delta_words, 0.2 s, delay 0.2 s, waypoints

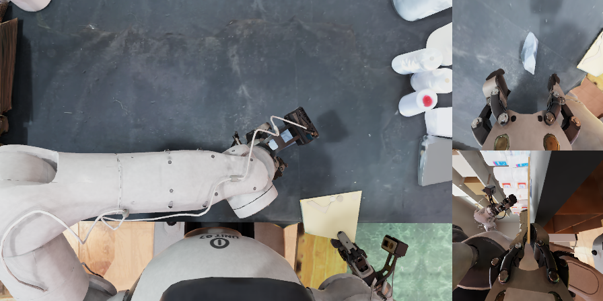R 312 848 -227, -51 0 86, 0 100 0, 3. L 118 757 -2, 34 92 22, 55 0 -84, 83. Camera 860, 2 100 -1, 100 -2 0

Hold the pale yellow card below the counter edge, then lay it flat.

R down 9 away 6 ccw 1 open 13 L left 8 up 26 near 6 tipaway 1 open 1
